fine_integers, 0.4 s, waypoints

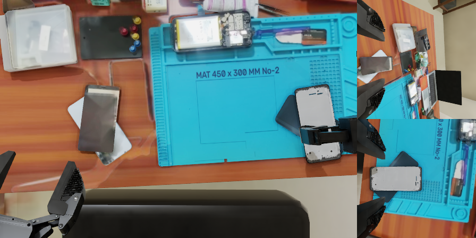R 298 -273 64, 6 1 -100, 15 -99 0, 82. L 260 224 199, 79 -15 -59, -17 -99 2, 82. Camera 298 21 703, 2 0 -100, 0 -100 0
29775,-27262,6434,-31275,-2437,-966,8240,26031,22427,19879,27165,-2215,13689,8240

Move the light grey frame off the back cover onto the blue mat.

30443,-27407,577,-31341,-2447,-1,8240,26031,22427,19879,27165,-2215,13689,8240
